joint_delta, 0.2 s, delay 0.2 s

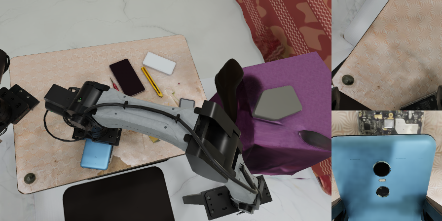R joints 54 128 108 -67 -1 76, 258 52 61, 1 4 -100, -37 -93 -4, 72. L joints -16 94 81 -71 -5 -57, 308 238 151, 12 6 -99, 66 -75 3, 97. Camera 62 1 728, 33 -21 -92, -25 -96 14

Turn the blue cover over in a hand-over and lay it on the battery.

R499524503492507504494 L497497501479485505501
